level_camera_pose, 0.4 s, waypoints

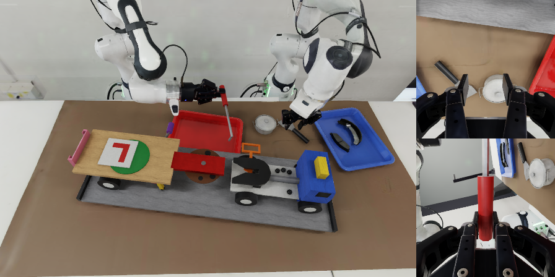R 73 657 696, 98 14 15, -17 97 16, 20. L 346 702 569, -1 99 12, -100 -1 -2, 47. Camera 907, 3 81 58, 100 -3 0
R518664424598514515483597516020 L586676392499599512400499498047

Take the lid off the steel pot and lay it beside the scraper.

R517665424598513514485598515000 L582687409501598519400501499047
